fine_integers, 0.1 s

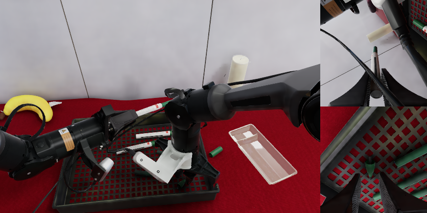R 300 -62 33, -3 -2 -100, 69 72 -4, 23. L 376 54 171, 52 -84 -16, 28 34 -89, 13. Camera -16 6 570, 73 -4 -69, -8 -100 -3
30000,-6241,3285,-11704,-28928,462,2331,37589,5385,17147,-1229,20032,-15063,1260

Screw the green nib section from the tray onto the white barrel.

29893,-6140,2257,-11750,-28960,340,2348,37591,5391,17122,-1247,20028,-15057,0
